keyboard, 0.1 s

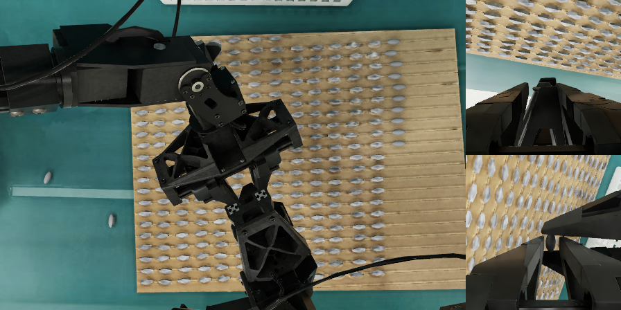R 2 582 -23, -31 70 64, -32 -71 63, 6. L -3 582 -11, 25 82 -51, 90 0 43, 17. Camera 686, -3 100 5, 100 3 0

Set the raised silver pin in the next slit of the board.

R> r2 x4 L> f1 z11
